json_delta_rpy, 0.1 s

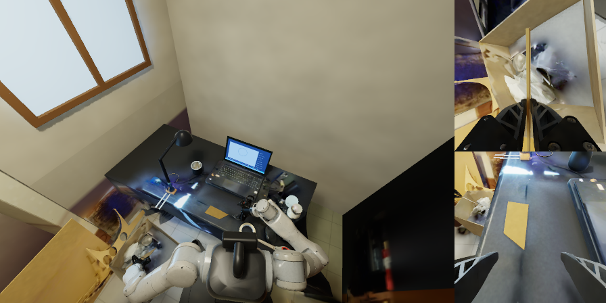R 345 -16 104, 25 64 -73, 93 -36 -1, 80. L 82 643 -234, 38 30 -88, -69 -54 -48, 3. Camera -103 49 1240, 64 1 -77, 4 -100 2

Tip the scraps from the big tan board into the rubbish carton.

{"left": {"position": {"x": 4.8, "y": -7.0, "z": 16.6}, "rotation": {"roll": 2.4, "pitch": -4.2, "yaw": -2.1}, "grip": 0.00}}
